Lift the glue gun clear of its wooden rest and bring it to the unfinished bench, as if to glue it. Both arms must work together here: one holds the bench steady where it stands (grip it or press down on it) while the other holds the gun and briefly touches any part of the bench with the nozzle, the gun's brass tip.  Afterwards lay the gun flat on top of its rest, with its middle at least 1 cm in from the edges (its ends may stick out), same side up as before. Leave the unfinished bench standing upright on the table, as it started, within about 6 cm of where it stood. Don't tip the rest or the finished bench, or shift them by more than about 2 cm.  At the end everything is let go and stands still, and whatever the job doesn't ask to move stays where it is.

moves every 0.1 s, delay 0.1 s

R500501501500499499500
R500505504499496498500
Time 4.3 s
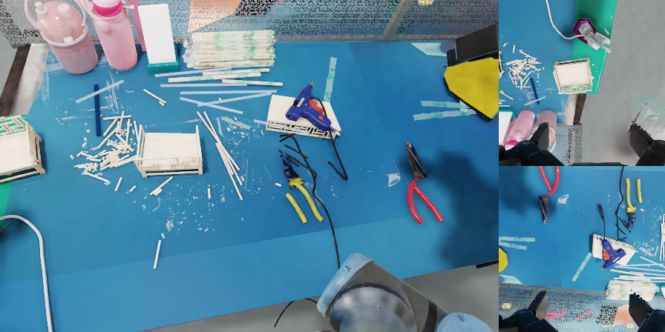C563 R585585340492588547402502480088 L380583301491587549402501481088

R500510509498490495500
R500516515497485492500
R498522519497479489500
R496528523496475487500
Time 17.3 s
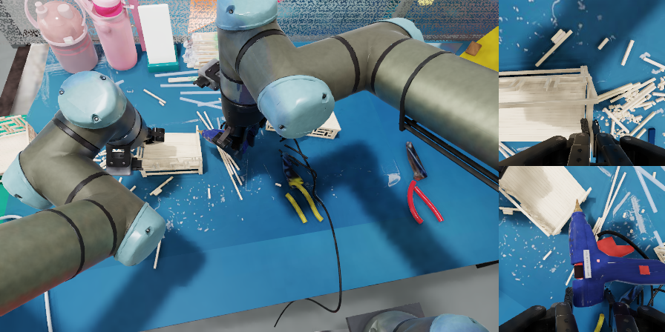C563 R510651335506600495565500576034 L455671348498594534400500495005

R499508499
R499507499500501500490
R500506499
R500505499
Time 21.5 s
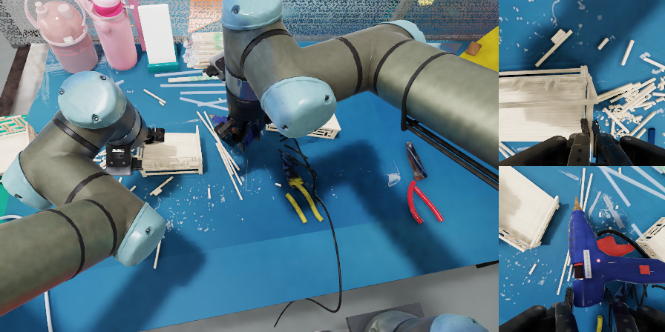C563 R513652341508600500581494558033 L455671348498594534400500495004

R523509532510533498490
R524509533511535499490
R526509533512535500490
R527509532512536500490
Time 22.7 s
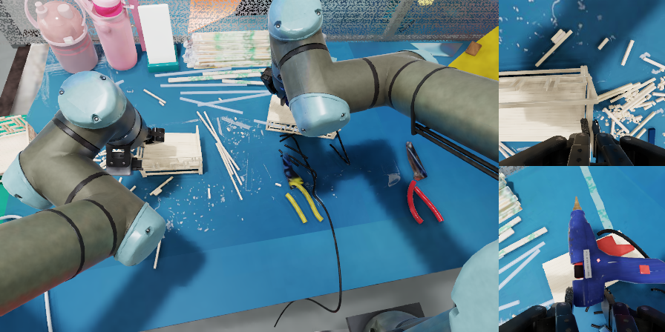C563 R538658370520595524584496446033 L455671348498594534400500495004

R505501503502505500490
hold
hold
hold
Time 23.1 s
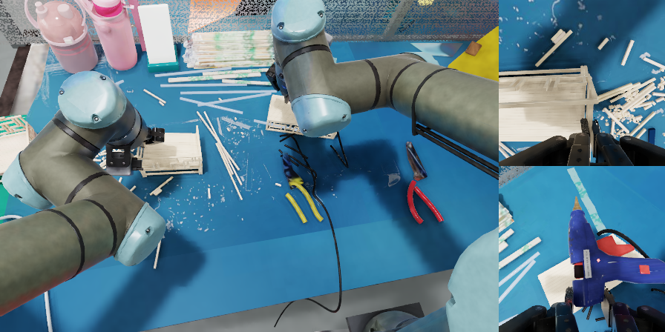C563 R540658371521594525580498440033 L455671348498594534400500495004

hold
R500506500
R500511500
R500514500
R500512500
R500511500
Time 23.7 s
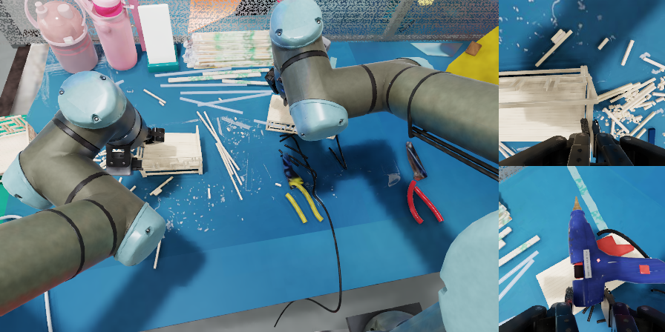C563 R540662371521594525580498440033 L455671348498594534400500495004

R500510500
R500510499
R500509499
R500508499
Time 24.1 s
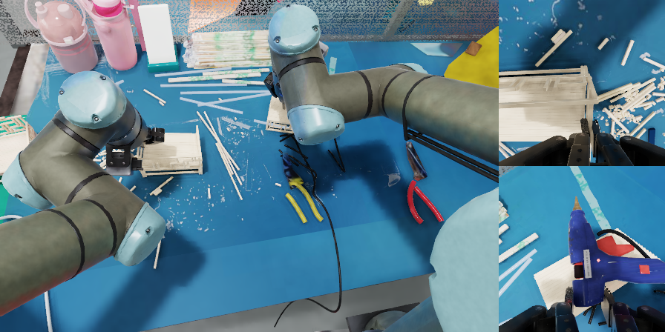C563 R540665371521594525580498440033 L455671348498594534400500495004

R500507500
R500506500
R500505499
R500505499
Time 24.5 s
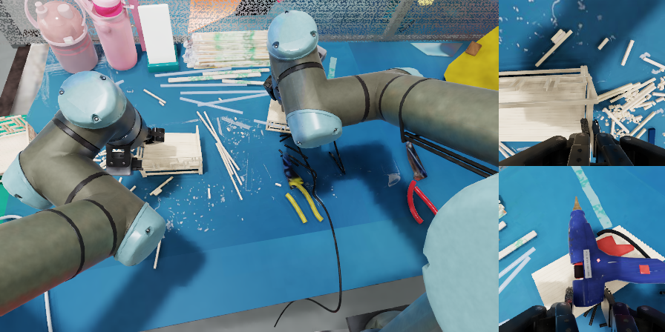C563 R540667372521594525580498440033 L455671348498594534400500495004

R500505499
R501505500
R501504500
R501504500
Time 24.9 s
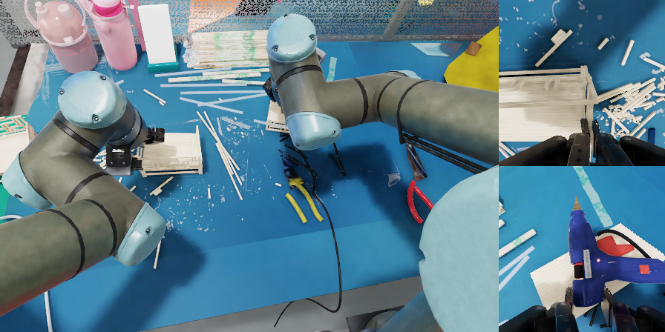C563 R539669371521594525580498440033 L455671348498594534400500495005

R500504499
R500504499
R500503499
R501503500
